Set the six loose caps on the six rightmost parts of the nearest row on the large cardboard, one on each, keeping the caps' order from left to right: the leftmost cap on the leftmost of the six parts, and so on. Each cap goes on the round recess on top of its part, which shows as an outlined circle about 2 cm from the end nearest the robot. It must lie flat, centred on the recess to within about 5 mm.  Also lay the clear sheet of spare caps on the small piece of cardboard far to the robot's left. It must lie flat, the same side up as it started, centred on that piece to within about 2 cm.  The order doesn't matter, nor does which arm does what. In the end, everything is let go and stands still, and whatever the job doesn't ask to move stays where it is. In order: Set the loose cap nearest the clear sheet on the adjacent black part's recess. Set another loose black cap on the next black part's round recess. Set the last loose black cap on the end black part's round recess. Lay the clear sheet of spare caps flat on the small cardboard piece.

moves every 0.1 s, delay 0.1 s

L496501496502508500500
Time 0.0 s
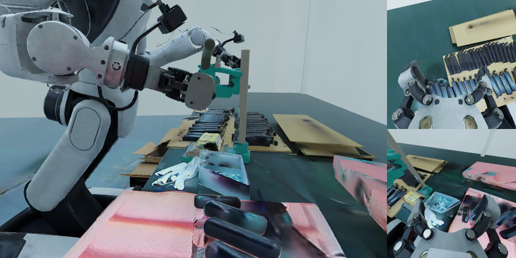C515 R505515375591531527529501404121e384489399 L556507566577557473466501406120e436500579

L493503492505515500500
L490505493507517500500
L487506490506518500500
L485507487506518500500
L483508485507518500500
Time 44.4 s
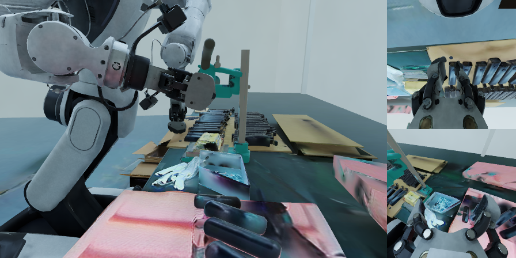C515 R505515375591531527529501404121e385489399 L487558471499600499517501599018e503441525

L499520502
L499516502
L501510501
L503505500
L503503500
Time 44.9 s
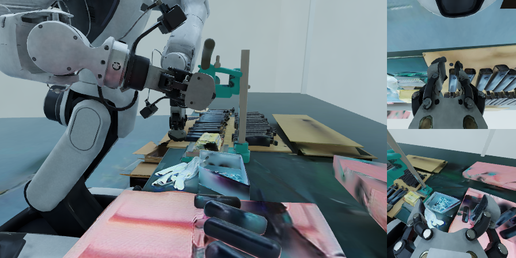C515 R505515375591531527529501404121e385489399 L487565470499600499517501599018e502446523

L501504501
L500503501
L500502501
L500501501500500500482
L500501501500500500482
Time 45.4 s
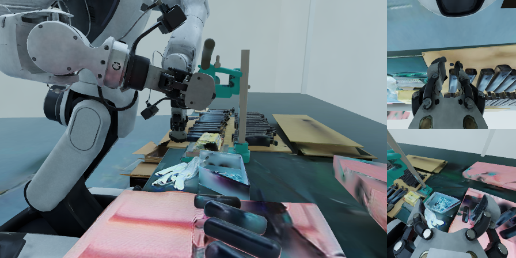C515 R505515375591531527529501404121e385489399 L487566470499600499517501599008e501446523

L500501502500500500492
L500501502500500500493
L500501501500500500493
L500498501
L500495501
L499488501
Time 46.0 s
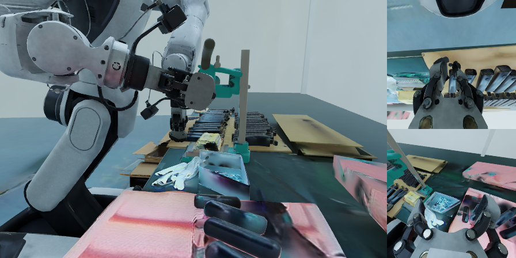C515 R505515375591531527529501404121e385489399 L487566471499600499517501599008e502446523

L500483499
L505481499500499500493
L511482500
L513488500499498500493
L511494500
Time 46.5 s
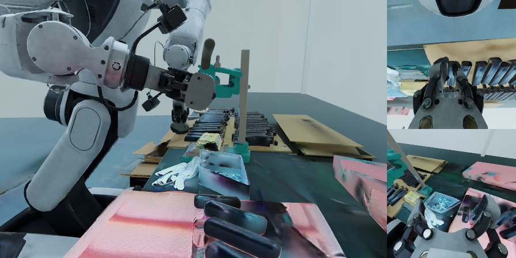C515 R505515375591531527529501404121e385489399 L489559472499600499515501599008e503441525

L508497500e500491497
L508497499500499500493e499491495
L508498500
L507498500500499499493
L506499500500498500493
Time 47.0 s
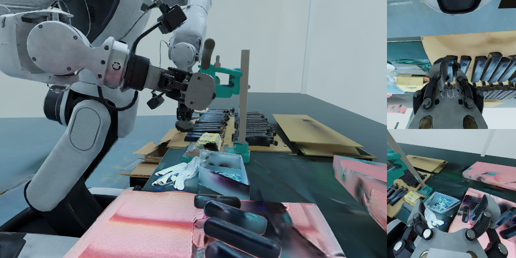C515 R505515375591531527529501404121e385489399 L493557472499600499514501599008e504438525

L506499500
L504499500
L502499500
L502499500
L502499500
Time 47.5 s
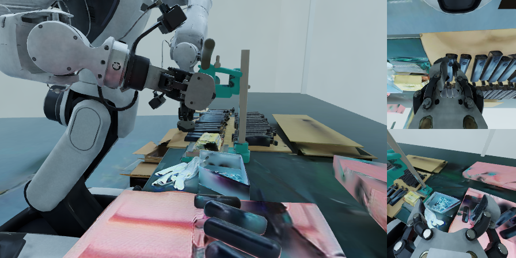C515 R505515375591531527529501404121e385489399 L494557472498600499512501599008e504438525

hold
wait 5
L503500500
L505500499
L506501499
L504501499
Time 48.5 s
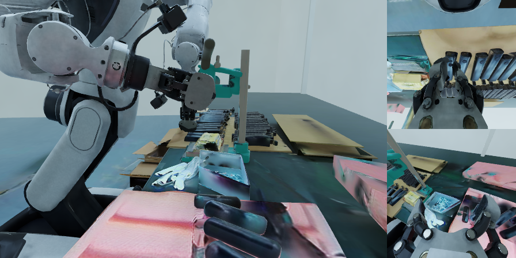C515 R505515375591531527529501404121e385489399 L496557472498600499512501599008e504438525

L501505499
L499510499
L498510500
L498507500
L498504500
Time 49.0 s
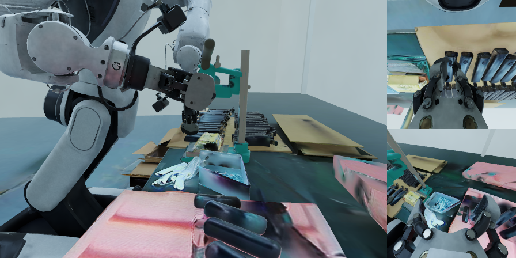C515 R505515375591531527529501404121e385489399 L497560471499600499512501599008e503440525

L498502500
L498501499500500500514
L498501499500500500513
L498501499500500500509
hold
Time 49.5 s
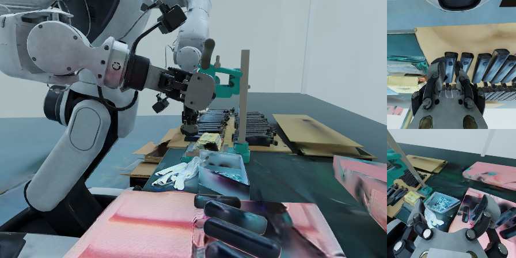C515 R505515375591531527529501404121e385489399 L497561471499600499512501599019e503440524

hold
hold
L500496500
L500492500
L502482503500504500500
L504475507499508500500
